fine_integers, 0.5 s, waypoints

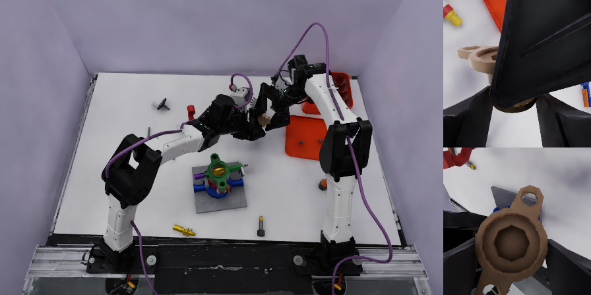R 412 -117 161, 4 66 -75, -6 -75 -66, 68. L 387 -108 142, 44 -79 -43, -56 -62 55, 43. Camera -166 15 965, 51 0 -86, 0 -100 0
41187,-11717,16079,-24175,964,-241,6781,38709,-10757,14184,20939,-4233,8809,4347

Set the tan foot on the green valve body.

41155,-11608,16243,-24175,880,-312,2712,39034,-10716,14404,21047,-4148,8999,0
